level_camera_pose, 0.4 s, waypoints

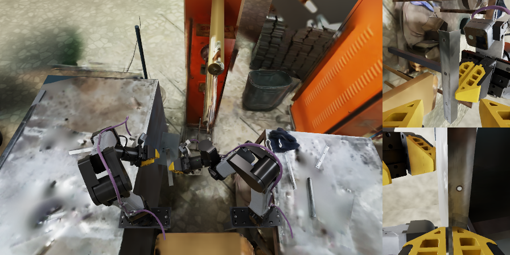R -79 832 266, -97 20 -16, 20 98 2, 1. L -153 803 301, 83 55 6, 55 -83 9, 45. Camera 921, 1 87 49, 100 -1 0
R480708316403520484520598502001 L462701325583555506555417509045

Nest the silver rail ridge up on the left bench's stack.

R480708316404520483520598501000 L466705331582555517554416510045
